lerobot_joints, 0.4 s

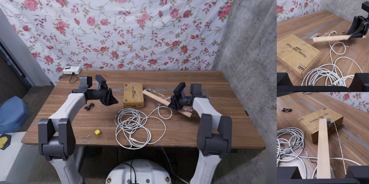R joints -8 115 87 -23 -50 -43, 491 -203 114, 50 71 -50, 81 -58 -1, 26. L joints 2 108 90 -28 54 26, 461 140 186, 44 -79 -42, -80 -56 22, 39. Camera -100 -29 837, 70 3 -71, 3 -100 -2
{"right_j1.pos": -7.5, "right_j2.pos": 115.4, "right_j3.pos": 87.3, "right_j4.pos": -23.4, "right_j5.pos": -49.9, "right_j6.pos": -43.2, "right_grip.pos": 35, "left_j1.pos": 1.7, "left_j2.pos": 108.2, "left_j3.pos": 90.0, "left_j4.pos": -27.7, "left_j5.pos": 54.0, "left_j6.pos": 25.7, "left_grip.pos": 52}

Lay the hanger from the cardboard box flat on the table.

{"right_j1.pos": -10.6, "right_j2.pos": 117.5, "right_j3.pos": 88.0, "right_j4.pos": -11.3, "right_j5.pos": -41.8, "right_j6.pos": -30.5, "right_grip.pos": 0, "left_j1.pos": 3.3, "left_j2.pos": 111.9, "left_j3.pos": 88.2, "left_j4.pos": -16.0, "left_j5.pos": 49.4, "left_j6.pos": 7.9, "left_grip.pos": 33}
